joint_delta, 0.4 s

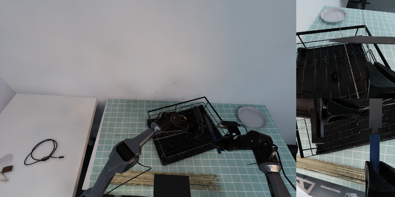R joints -2 70 -61 18 70 -14, 258 -259 225, 29 26 -92, 13 -96 -23, 15. L joints -42 131 -124 -42 46 56, 365 -202 191, 12 -81 -58, -99 -15 1, 3. Camera -50 53 925, 63 4 -77, 6 -100 0

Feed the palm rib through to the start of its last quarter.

R502503498497500500485 L498496501498503503497
